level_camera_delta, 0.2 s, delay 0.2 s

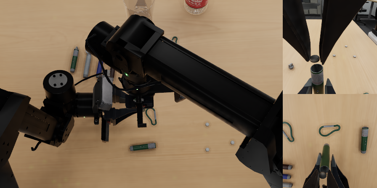R -37 743 266, 0 100 0, 2 0 -100, 8. L -44 790 264, 100 9 1, 1 0 -100, 13. Camera 864, -5 94 35, 100 5 0

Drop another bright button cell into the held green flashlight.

R499506499500500500492 L500500500500500500487
